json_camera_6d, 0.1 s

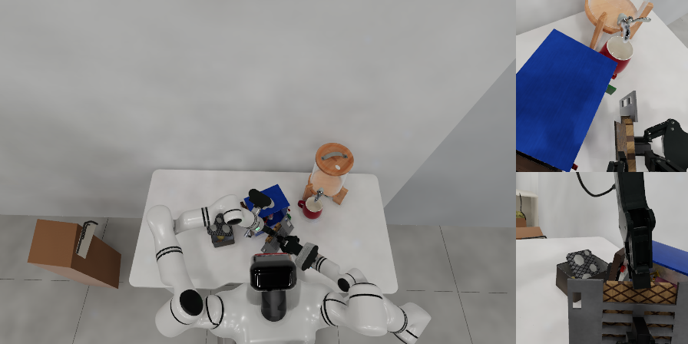R 98 283 1288, -63 -25 73, 59 -77 24, 14. L 53 236 1236, 41 36 84, 74 41 -54, 28. Camera 1396, 0 -50 -87
{"right": {"position": [0.098, 0.283, 1.288], "rotation": [-0.502, -0.582, -0.640, 0.587, -0.773, 0.241], "gripper": 0.014}, "left": {"position": [0.053, 0.236, 1.236], "rotation": [0.532, -0.841, 0.095, 0.740, 0.408, -0.535], "gripper": 0.028}}

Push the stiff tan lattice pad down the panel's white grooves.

{"right": {"position": [0.098, 0.283, 1.288], "rotation": [-0.502, -0.581, -0.640, 0.588, -0.772, 0.241], "gripper": 0.000}, "left": {"position": [0.032, 0.236, 1.228], "rotation": [0.547, -0.835, 0.055, 0.720, 0.436, -0.541], "gripper": 0.028}}
